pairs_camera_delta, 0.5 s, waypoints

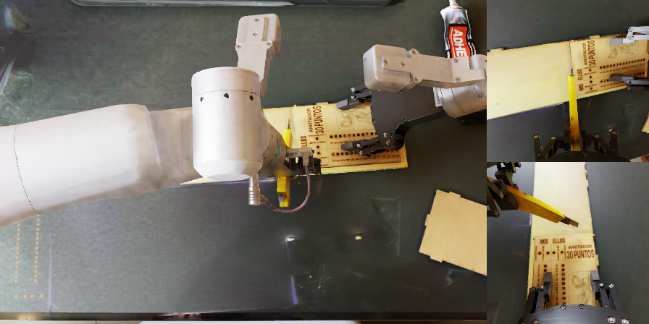R 142 -49 892, -71 23 66, -8 -97 25, 49. L 49 11 829, 24 16 96, 97 -8 -23, 10. Camera 871, 0 -26 -97

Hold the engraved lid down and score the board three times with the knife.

R: position x=+2 y=+5 z=+5 rotation rx=-0.7 ry=+0.6 rz=-0.1 grip=+1 | L: position x=+0 y=-10 z=+9 rotation rx=-0.2 ry=+0.1 rz=+0.1 grip=-10
